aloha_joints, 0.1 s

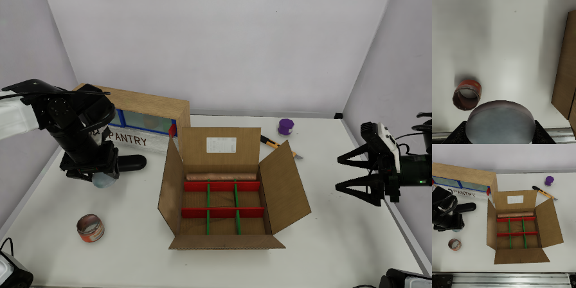R joints -11 56 57 -72 -63 -67, 188 -279 274, 31 85 -42, -94 35 2, 78. L joints -31 82 76 -73 0 -36, 238 253 185, 17 -10 -98, 7 -99 11, 60. Camera -183 -18 678, 74 0 -67, 2 -100 2
[-0.546, 1.429, 1.322, -1.270, 0.006, -0.621, 0.63, -0.186, 0.969, 1.002, -1.262, -1.107, -1.175, 0.82]

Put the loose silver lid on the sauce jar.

[-0.501, 1.407, 1.211, -1.244, 0.009, -0.654, 0.21, -0.186, 0.969, 1.002, -1.262, -1.107, -1.175, 0.83]
